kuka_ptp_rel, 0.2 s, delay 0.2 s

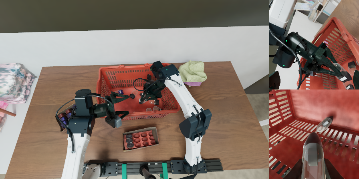R joints 22 124 125 -90 -35 21, 353 -10 205, -20 53 -82, -6 -85 -53, 24. L joints -2 66 63 -33 71 94, 264 86 343, 25 -95 -20, -53 4 -85, 88. Camera 46 59 916, 46 -2 -89, -3 -100 0

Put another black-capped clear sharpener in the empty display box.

R: PTP_REL {A1 -2.64, A2 -7.54, A3 -9.56, A4 5.11, A5 -9.17, A6 -12.01}
R: GRIP(19.7)
L: PTP_REL {A1 0.26, A2 0.17, A3 0.31, A4 -0.93, A5 0.11, A6 0.33}
L: GRIP(88.5)
